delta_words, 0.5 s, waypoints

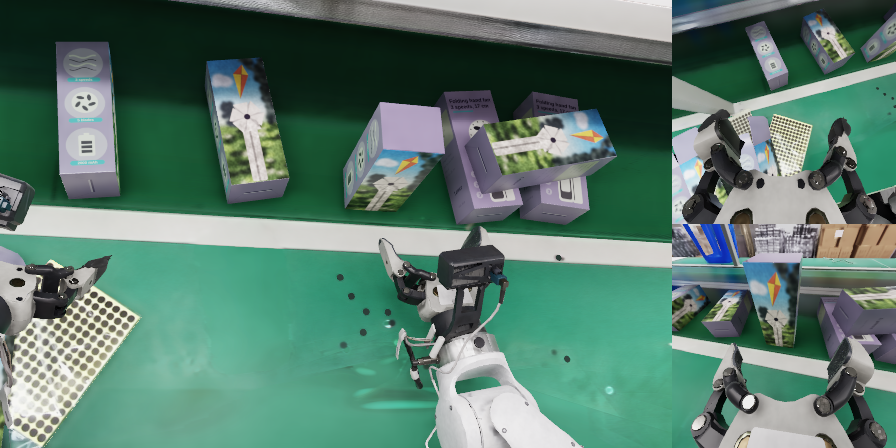R 295 734 284, -20 11 97, 98 0 20, 120. L -143 653 208, 19 61 76, 97 -1 -24, 120. Camera 849, 22 91 35, 97 -23 0

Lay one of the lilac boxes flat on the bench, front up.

R left 37 down 27 away 7 tipaway 6 ccw 1 tipleft 1
